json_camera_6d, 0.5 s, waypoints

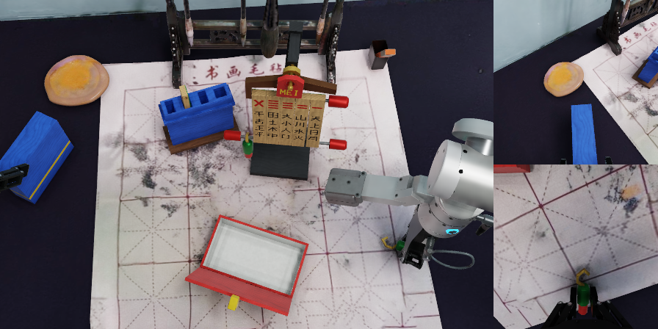R 235 121 821, 0 42 91, 32 -86 40, 15. L -335 -3 770, 27 -21 94, 90 40 -17, 51. Camera 808, 0 -41 -91
{"right": {"position": [0.235, 0.121, 0.821], "rotation": [-0.947, -0.293, 0.131, 0.321, -0.861, 0.395], "gripper": 0.015}, "left": {"position": [-0.335, -0.003, 0.770], "rotation": [0.339, -0.892, -0.298, 0.900, 0.399, -0.172], "gripper": 0.051}}

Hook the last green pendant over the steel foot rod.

{"right": {"position": [0.235, 0.111, 0.798], "rotation": [-0.946, -0.295, 0.134, 0.324, -0.859, 0.396], "gripper": 0.000}, "left": {"position": [-0.336, -0.004, 0.770], "rotation": [0.339, -0.892, -0.299, 0.900, 0.400, -0.172], "gripper": 0.052}}
